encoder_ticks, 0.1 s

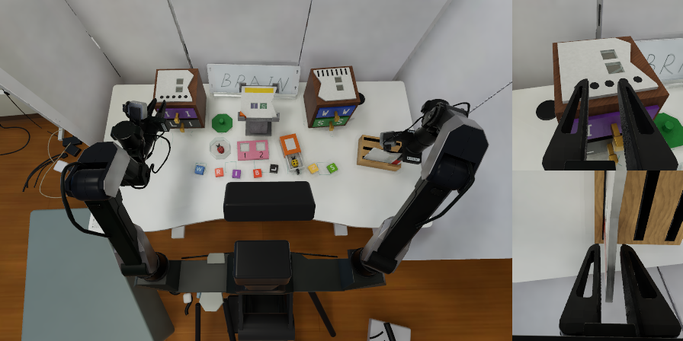R joints -26 120 -84 48 3 -103, 322 -479 111, 0 1 -100, 98 -21 0, 22. L joints 1 113 -30 -82 -13 1, 464 301 231, 97 -21 -14, -21 -98 1, 28. Camera -10 8 983, 32 0 -95, -2 -100 0
1756,3412,1095,2599,2088,874,22,2064,3334,1710,1118,1901,2063,28

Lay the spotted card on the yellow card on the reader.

1753,3406,1067,2633,2088,870,22,2052,3339,1703,1117,1928,2044,28
